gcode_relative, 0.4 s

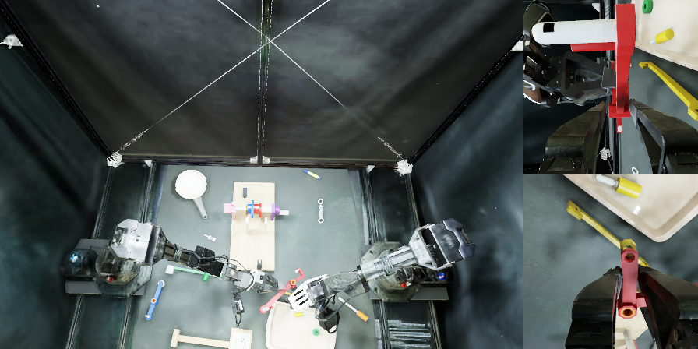R -86 -130 82, 0 26 -96, -50 84 23, 13. L -71 -78 100, -26 -94 -24, -1 25 -97, 24. Camera -218 11 1249, 43 -1 -90, 2 -100 2

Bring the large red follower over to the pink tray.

T1 G91 G1 X0.0 Y0.0 Z0.0 A0.0 B0.0 C0.0 S0.0
T2 G91 G1 X0.2 Y-1.4 Z0.1 A0.0 B0.0 C0.0 S24.9
